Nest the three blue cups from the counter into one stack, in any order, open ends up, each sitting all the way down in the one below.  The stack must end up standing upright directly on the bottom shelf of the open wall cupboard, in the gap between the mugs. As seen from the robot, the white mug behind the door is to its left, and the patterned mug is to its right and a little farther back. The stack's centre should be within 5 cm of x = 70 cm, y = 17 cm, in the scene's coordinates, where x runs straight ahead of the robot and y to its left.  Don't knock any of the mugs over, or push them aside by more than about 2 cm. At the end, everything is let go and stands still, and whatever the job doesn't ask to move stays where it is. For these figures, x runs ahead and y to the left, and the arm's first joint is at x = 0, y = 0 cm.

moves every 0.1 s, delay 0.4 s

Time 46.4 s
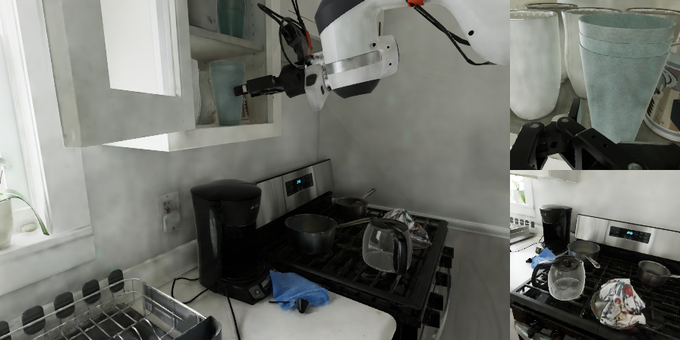C511 R491487439410518539540498592087e627486336

R512498494
R510497495
R509497495
R509497496
R509497496
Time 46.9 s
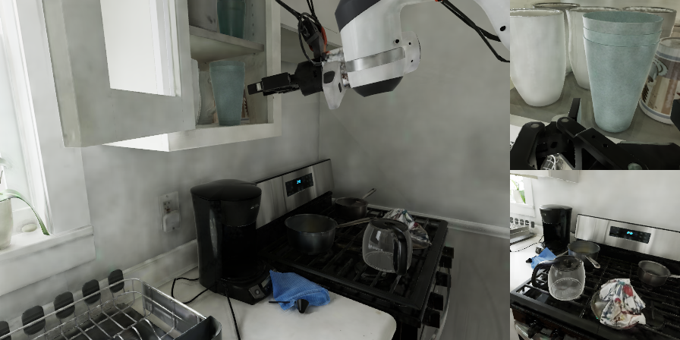C511 R497487436410518539540498592087e632487331

R506498497
R503498498
hold
R499498500
R499498501
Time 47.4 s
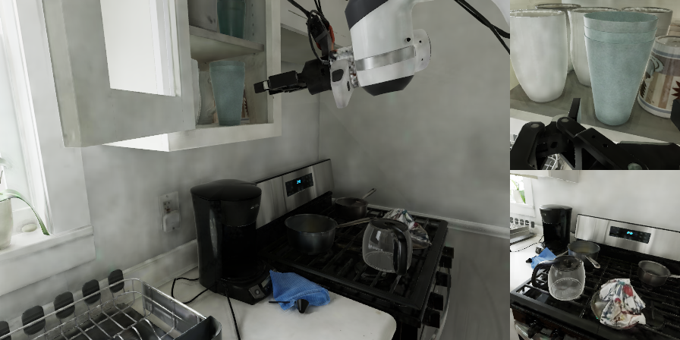C511 R500487434410518539540499592087e635487328

R499498501
R499497501
R498497501
R498497500
R498497500
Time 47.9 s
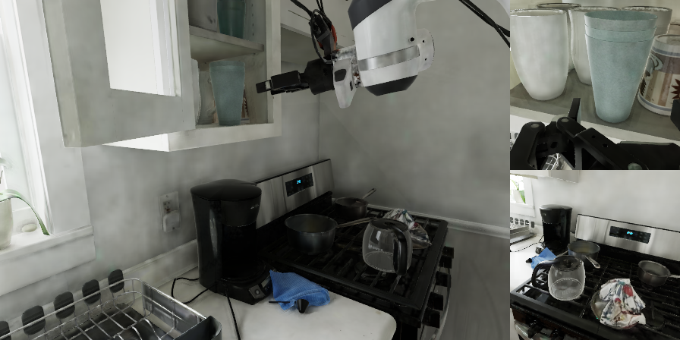C511 R501487434410518539539499592087e636487327

R498498500
R498498500
R498498501
R498498501
R499498502
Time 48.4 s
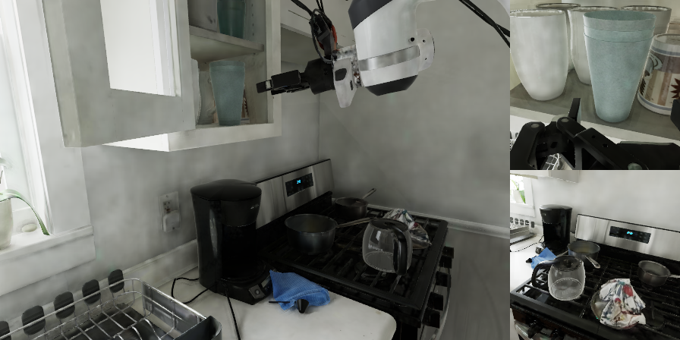C511 R501487434410518539539500592087e635487327

R499499502
R499500502
R499501501
R498501501
R498501501
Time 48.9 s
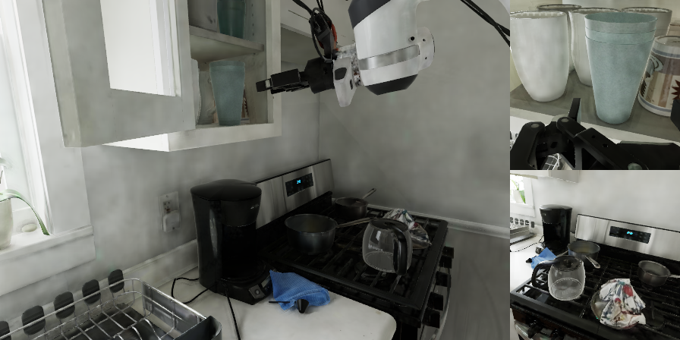C511 R501486434410518539539500592087e635487327

hold
hold
hold
hold
hold
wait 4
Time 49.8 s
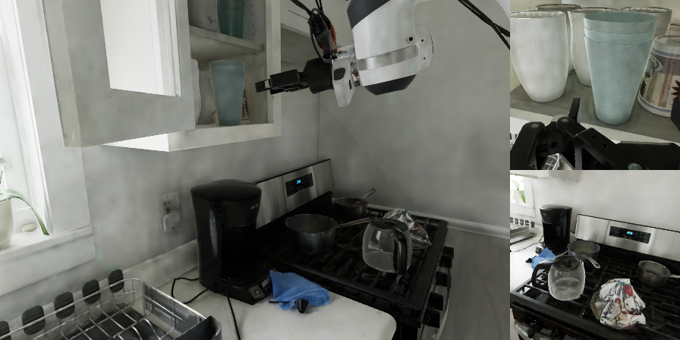C511 R500486434410518539539500592087e635487327

hold
hold
hold
hold
hold
